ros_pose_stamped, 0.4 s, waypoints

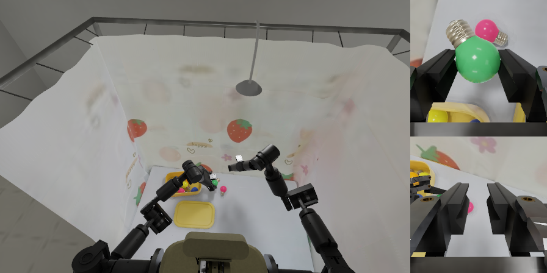R 536 -111 301, 51 14 -85, 26 -97 -1, 19. L 534 -1 116, 23 -40 -89, -97 -19 -16, 42. Camera -85 19 1225, 67 4 -74, 5 -100 0
right_pose: {position: {x: 0.5360, y: -0.1115, z: 0.3006}, orientation: {x: -0.954, y: -0.123, z: -0.272, w: 0.039}}
right_gripper: {position: 0.0189}
left_pose: {position: {x: 0.5344, y: -0.0013, z: 0.1160}, orientation: {x: 0.740, y: -0.630, z: 0.222, w: 0.079}}
left_gripper: {position: 0.0417}

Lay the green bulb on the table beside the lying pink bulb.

right_pose: {position: {x: 0.5351, y: -0.1336, z: 0.3226}, orientation: {x: -0.955, y: -0.123, z: -0.267, w: 0.038}}
right_gripper: {position: 0.0208}
left_pose: {position: {x: 0.5198, y: -0.1022, z: 0.0960}, orientation: {x: 0.750, y: -0.585, z: 0.279, w: 0.136}}
left_gripper: {position: 0.0373}
